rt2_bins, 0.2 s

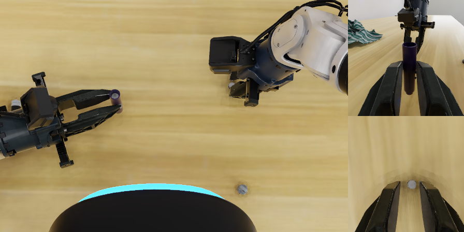R 301 -86 13, 1 38 -93, 100 -7 -2, 19. L 256 69 70, 33 -95 1, -95 -33 1, 13. Camera 0 1 842, 30 -1 -95, 1 -100 1

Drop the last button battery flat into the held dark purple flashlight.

0 129 128 128 129 129 127 245 128 128 128 128 128 128 255
